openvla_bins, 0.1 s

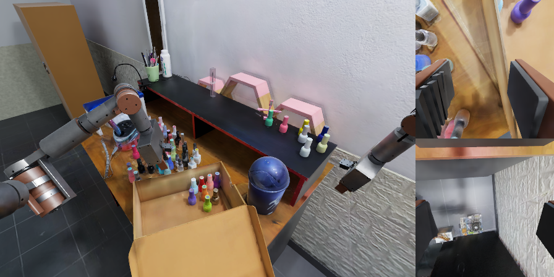R 459 142 651, 1 60 80, 78 -50 37, 72. L -162 86 727, 25 75 61, 11 61 -79, 37. Base. Head 0 37. Camera 676, 0 -80 -61

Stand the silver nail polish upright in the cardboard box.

128 128 128 128 128 128 255 108 126 134 128 133 136 131 128 128 128 128 128
